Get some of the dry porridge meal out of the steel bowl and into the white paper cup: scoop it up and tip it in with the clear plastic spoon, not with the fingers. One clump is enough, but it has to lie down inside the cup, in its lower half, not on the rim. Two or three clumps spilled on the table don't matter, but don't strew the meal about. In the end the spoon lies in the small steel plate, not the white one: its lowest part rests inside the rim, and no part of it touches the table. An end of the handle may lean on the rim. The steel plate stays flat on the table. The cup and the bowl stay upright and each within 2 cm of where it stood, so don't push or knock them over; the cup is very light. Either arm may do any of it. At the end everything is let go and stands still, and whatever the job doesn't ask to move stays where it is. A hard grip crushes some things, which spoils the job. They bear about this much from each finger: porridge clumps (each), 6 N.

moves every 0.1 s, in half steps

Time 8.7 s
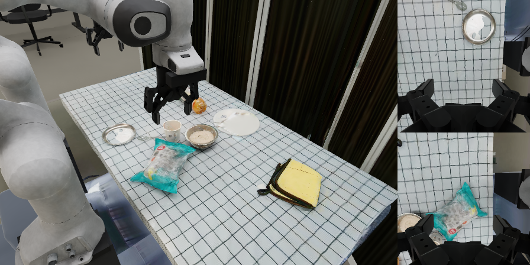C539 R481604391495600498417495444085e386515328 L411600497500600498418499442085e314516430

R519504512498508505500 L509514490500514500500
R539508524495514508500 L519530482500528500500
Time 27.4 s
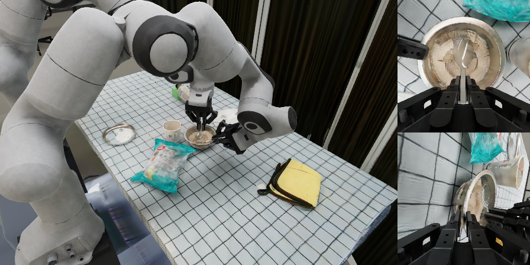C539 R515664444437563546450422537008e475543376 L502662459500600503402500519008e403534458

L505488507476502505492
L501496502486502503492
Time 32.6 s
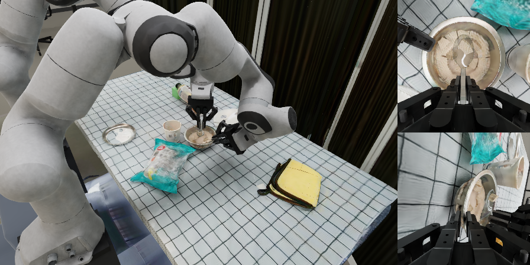C539 R515664443437563546450422537008e475543376 L501661460500600495400500507008e402534461

R502500499500500500532 L487476505494500502492
R500500500500500500532 L474454510488500502492
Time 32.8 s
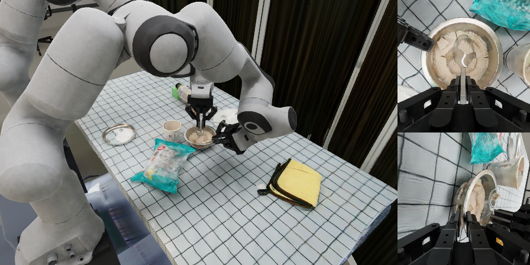C539 R515665443438563546449422538013e475543376 L500658460499600493400500507008e400532462

R500500500500500500531 L461444517487500500492
R496496501501498502522 L459454515492502501492
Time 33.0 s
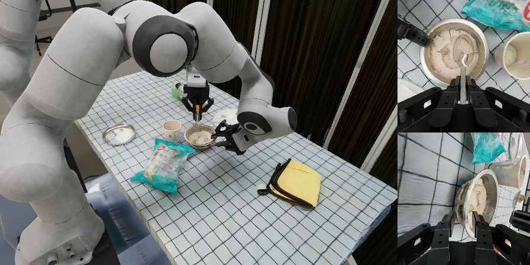C539 R515665443438563546449423538031e475543376 L496652463499599490400500507008e395528463

R511482496501498502513 L455482510
R526470488 L454492513500500500492
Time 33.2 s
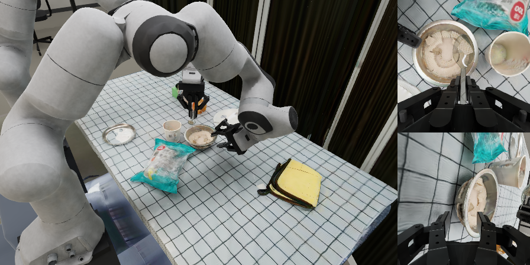C539 R517664443438564546449423538040e475543376 L492650464498599489400499508008e392525463

R540448464 L439494525504498499492
R546438445500496500500 L429492527507500497492
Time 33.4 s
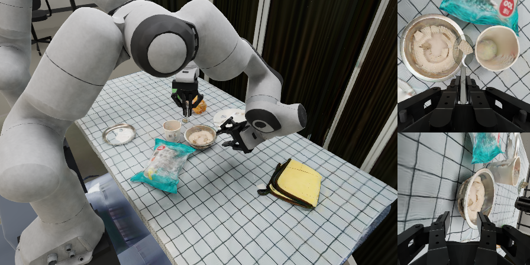C539 R520660440438564546449423538040e475542375 L487650466498599490400499507008e389523463

R544434430496486495500 L431488526512500498492
R540436430493478492500 L437488526516500498492
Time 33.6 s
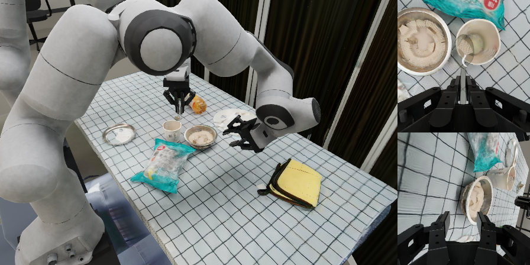C539 R527652430438567542444425536040e475540371 L478648469499600495400500508008e382519461

R536442431490474491500 L458488518519500499492
R537442427491474488500 L476486509523500498492
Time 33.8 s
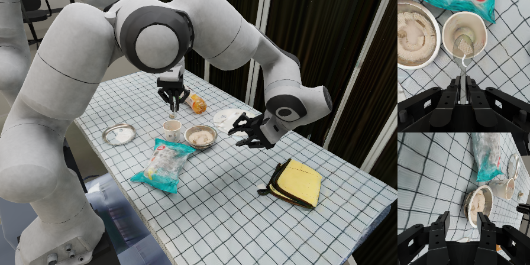C539 R531646423438571533437429533040e474538370 L474647471500600503400499508008e378516459

R537444422493474488500 L493482498541500495492
R533444424493472488500 L498478494560500495492
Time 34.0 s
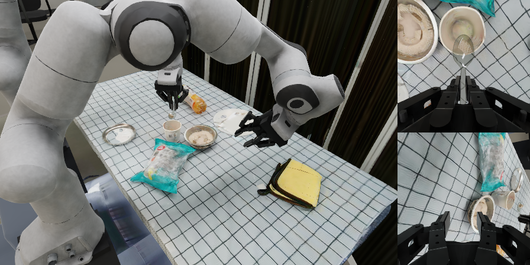C539 R536641415439575526430434528040e473537368 L473645471501598519400500508008e377515456

R532448426493472488500 L499478485570500493492
R531448429493472488500 L500480483573498494492
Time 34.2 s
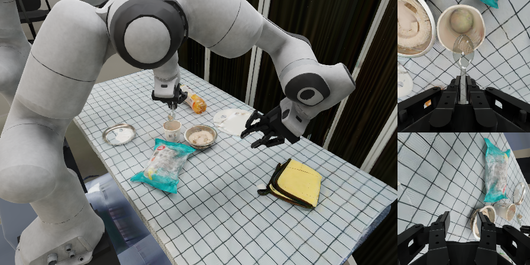C539 R540636407441579518424439522040e472535367 L473642469503590544400499509008e377515452

R521458443497480491500 L502488482572498492492
R514470456497486493500 L505496474574498494492
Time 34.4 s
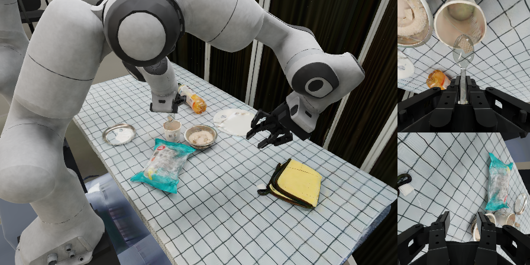C539 R542632403443581514421442518040e472534366 L472641468505579561400500508008e379516449

R503488480497492499500 L503504469570498493492
R498496494 L503504469568498494492
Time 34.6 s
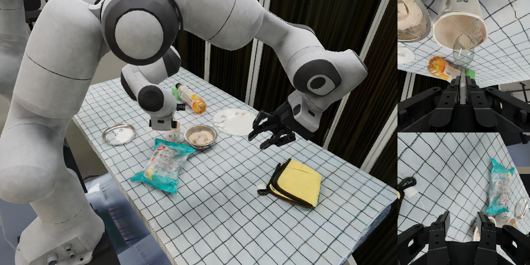C539 R543631400444582512419443516040e471534366 L472641463506555583400500508008e388522441

R496498501 L504504475552500496492
L505504479539500496492
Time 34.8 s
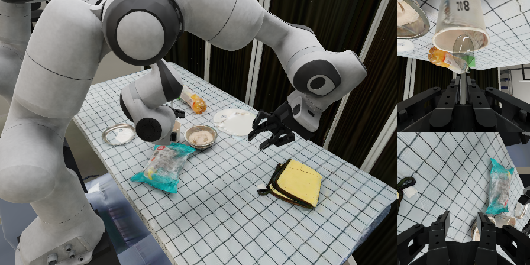C539 R543631400444582512420443516040e471534366 L472642460508539592400500508008e394528436

R497496499 L504500494518498497492
R496496500 L503498501506498500492
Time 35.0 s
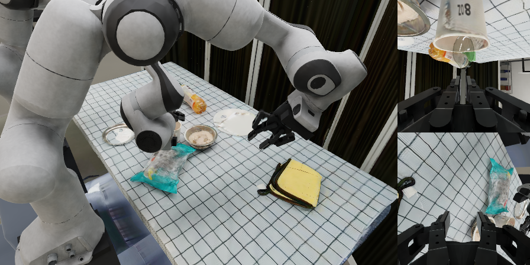C539 R542631400444582511420442516040e471534366 L472642460508533594400500508008e397530434

L502496506494498502492
L500494506490500502492
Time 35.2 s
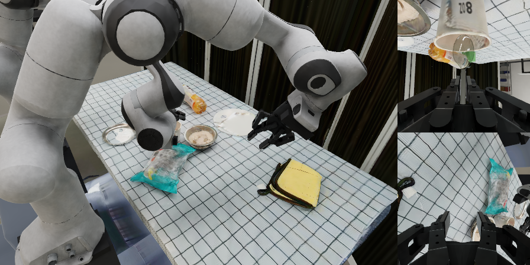C539 R542631400444582511420442516040e471534366 L473642460507535593400500508008e396529435

L500486517467500502492
L500478528446500505492
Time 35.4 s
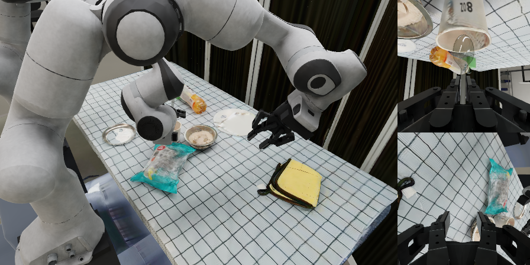C539 R542631400443582511420442516040e471534366 L473641461507548587400500508008e391525438

L501476536438500506492
L497488533445500506492
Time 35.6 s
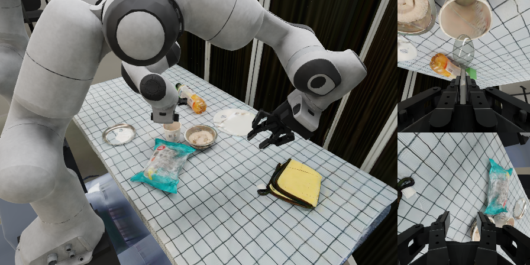C539 R542631400443582511420442516040e471534366 L474637466506566575400500508008e382518445

L495516515445500506492
L497516514442500505492
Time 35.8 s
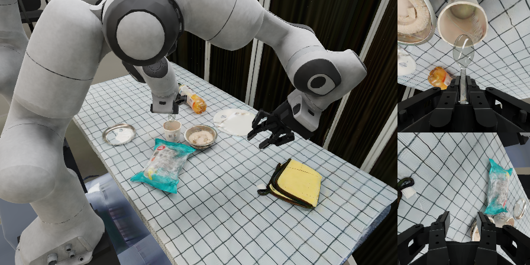C539 R542631400443582511420442516040e471534366 L473639466505577564400500508008e379516448

L501510519440500505492
L497518516438500506492
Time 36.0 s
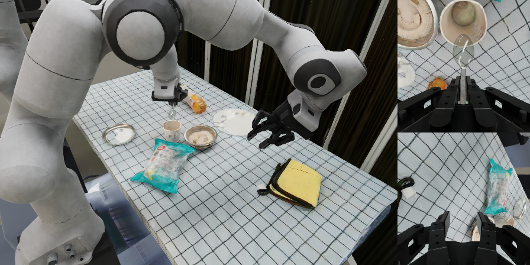C539 R542631400443582511420442516040e471534366 L473640470503591541400500507008e375514452

L499516503463500505492
L501506497490502502492
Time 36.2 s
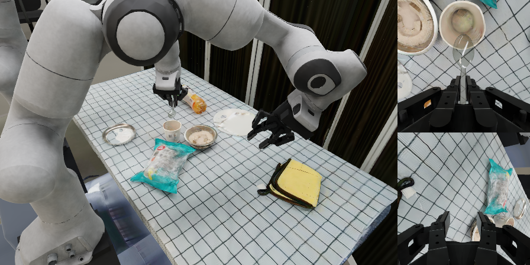C539 R542631400443582511420442516040e471534366 L473642471502595530400500508008e375514454

L501500487
L501500491
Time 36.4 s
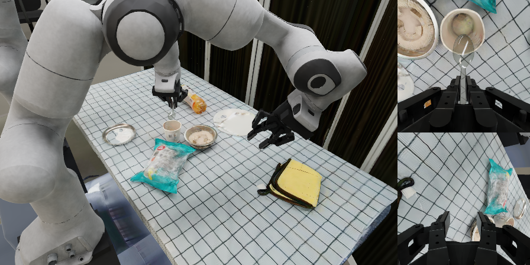C539 R542631400443582511420442516040e471534366 L473642469502595531400500508008e375514453

L501500508
L502500506
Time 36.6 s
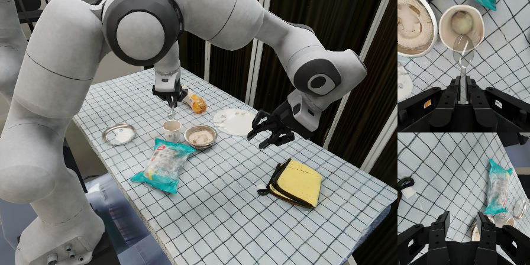C539 R542631400443582511420442516040e471534366 L473642470502595531400499508008e375514453

hold
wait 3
L472506500494494500492
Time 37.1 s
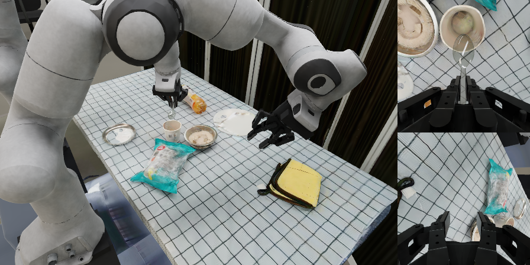C539 R542631400443582511420442516040e471534366 L473642470502595531400499507008e374514453

L440510499489490500492
L391520500483486500492
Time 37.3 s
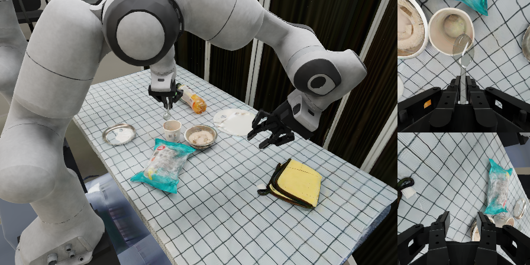C539 R542631400443582511420442516040e471534366 L465643470500596527400499502008e371513453

L368526500480482499492
L358536497482478498492
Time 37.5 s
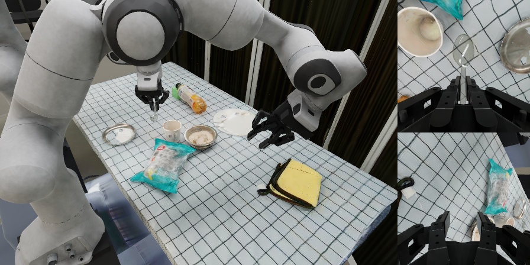C539 R542631400443582511420442516040e471534366 L451647470498598520400499495008e363510452

L364538495488478496492
L367544492490478497492
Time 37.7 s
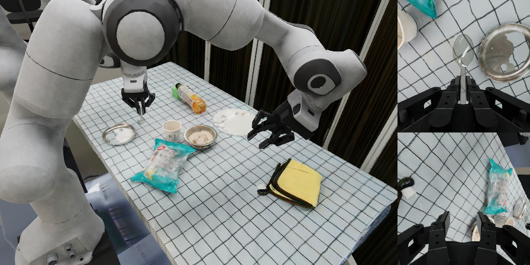C539 R542631400443582511420442516040e471534366 L437651469497599516401499486008e356509451

L369550491492476496492
L390562496495482498492
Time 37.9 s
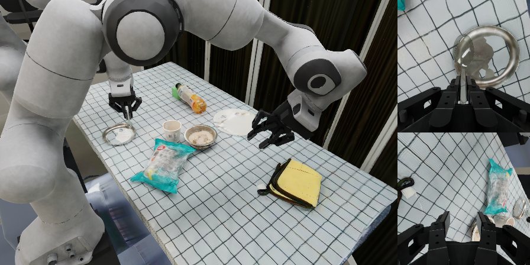C539 R542631400443582511420442516040e471534366 L426655469496599513402499479008e351508450

L411568495497490499492
L450562497
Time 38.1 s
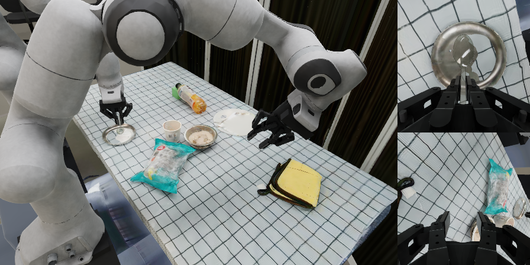C539 R542631400443582511420442516040e471534366 L415664468496599512403499475008e354509452

L478552499
L499532503
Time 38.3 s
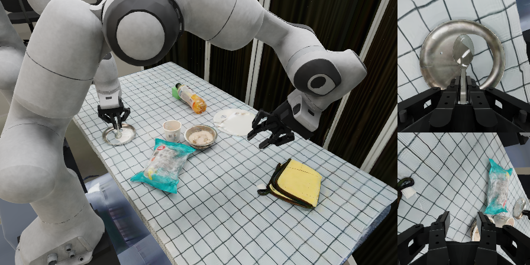C539 R542631400443582511420442516040e471534366 L413669468496599512403499475008e360510455

L501520502
L502506499
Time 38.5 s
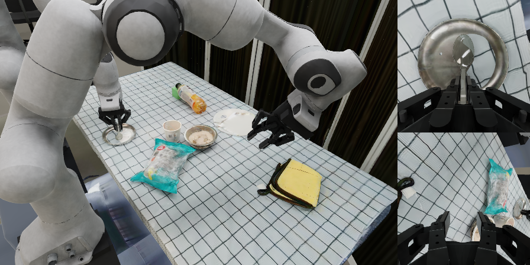C539 R542631400443582511420442516040e471534366 L413670468496599512403499475008e363511457

hold
hold
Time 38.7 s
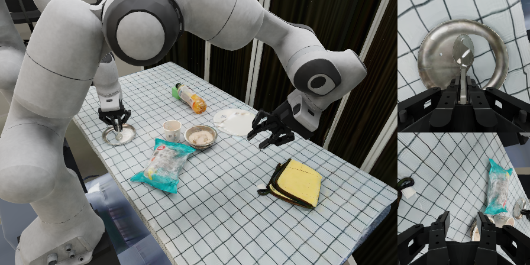C539 R542631400443582511420442516040e471534366 L413670468496599512403499475008e363511457

hold
L498500501499498498520
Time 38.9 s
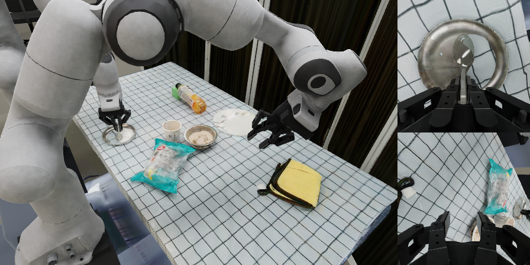C539 R542631400443582511420442516040e471534366 L413670468496599512403500475008e363511457

L498500501499500498520
L498498501500500500519
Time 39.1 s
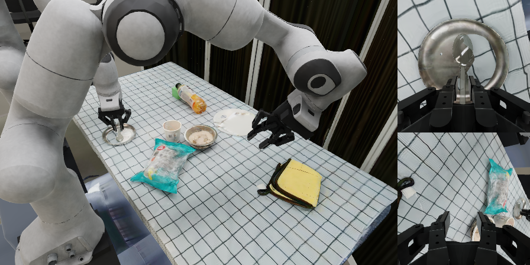C539 R542631400443582511420442516040e471534366 L413670468497599512403500475022e363511457

L500494500500500500510
L500476500
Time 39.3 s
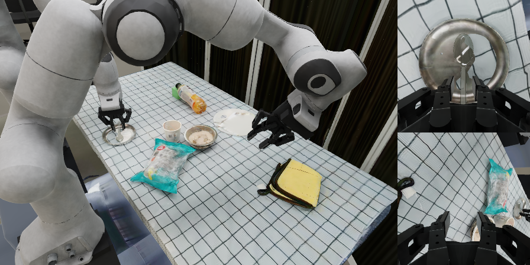C539 R542631400443582511420442516040e471534366 L414670468497599511403500475028e362510456

L497458499
L495430498
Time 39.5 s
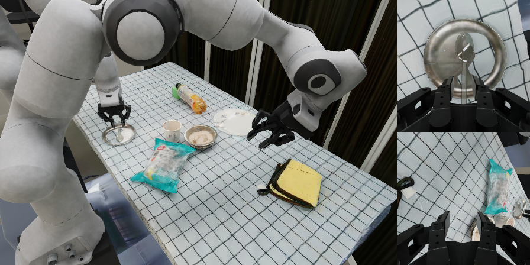C539 R542631400443582511420442516040e471534366 L414664468497599512403500475028e354509452

L494414496
L497408497
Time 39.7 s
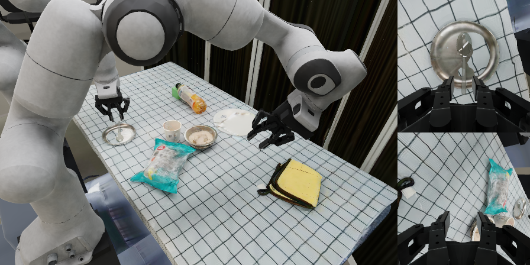C539 R542631400443582511420442516040e471534366 L414655468498599512403501475028e340508447

L496414500
L496438500
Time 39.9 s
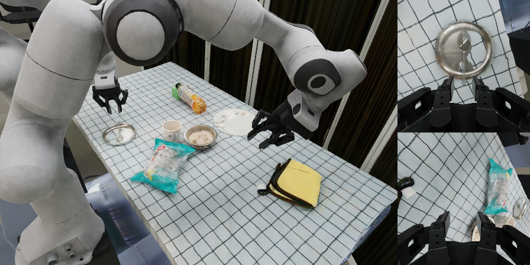C539 R542631400443582511420442516040e471534366 L414647468498599512403501475028e327509445

L497456497
L497484497
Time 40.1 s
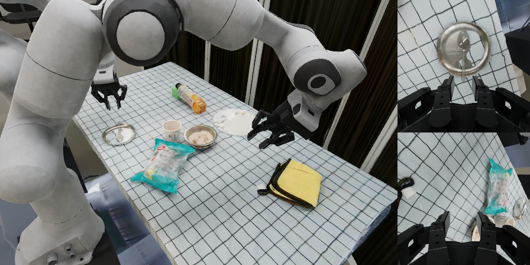C539 R542631400443582511420442516040e471534366 L413643468497599512403500475028e323511444

L499496498
hold
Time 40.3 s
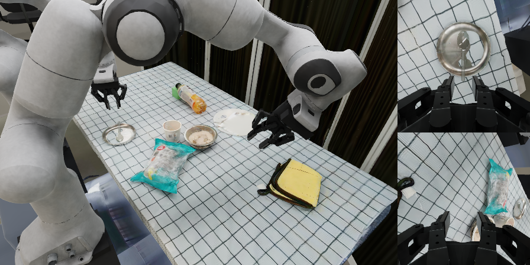C539 R542631400443582511420442516040e471534366 L413643468497599512403500475028e322511444

hold
hold
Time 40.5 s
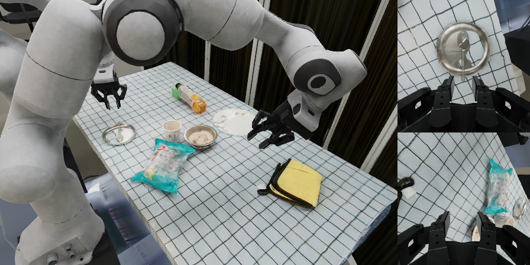C539 R542631400443582511420442516040e471534366 L413643468497599512403500475028e322511444

hold
hold
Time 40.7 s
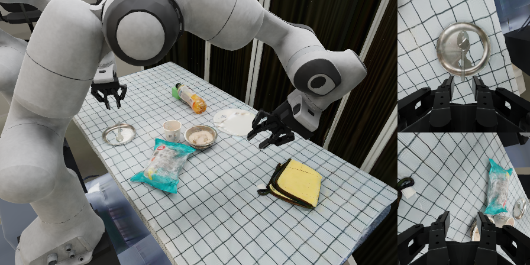C539 R542631400443582511420442516040e471534366 L413643468497599512403500475028e322511444

hold
hold
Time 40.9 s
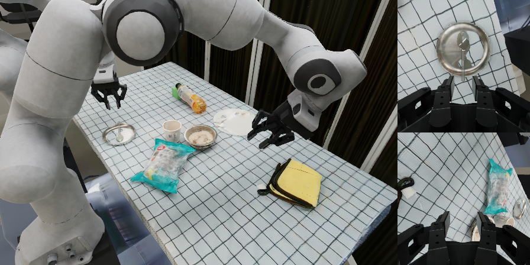C539 R542631400443582511420442516040e471534366 L413643468497599512403500475028e322511444

hold
hold
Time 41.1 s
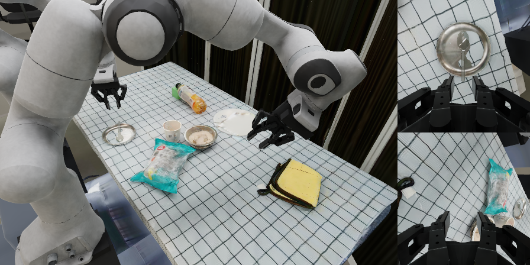C539 R542631400443582511420442516040e471534366 L413643468497599512403500475028e322511444

hold
hold
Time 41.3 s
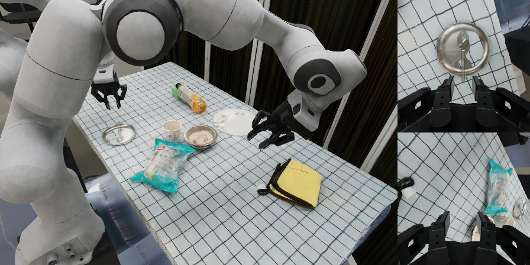C539 R542631400443582511420442516040e471534366 L413643468497599512403500475028e322511444

done
